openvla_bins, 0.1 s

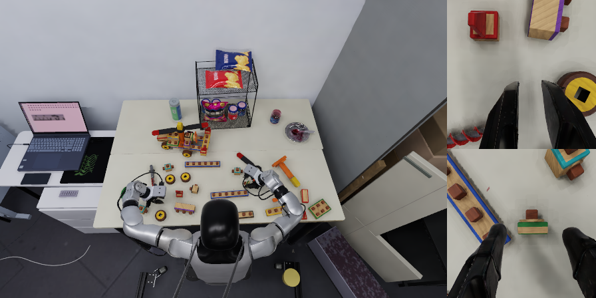R 134 163 1202, -44 24 87, 52 -72 46, 46. L -292 244 1149, 49 46 74, 1 85 -53, 19. Camera 1169, 2 -53 -85

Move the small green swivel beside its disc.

128 128 128 128 128 128 140 128 128 128 128 128 128 60
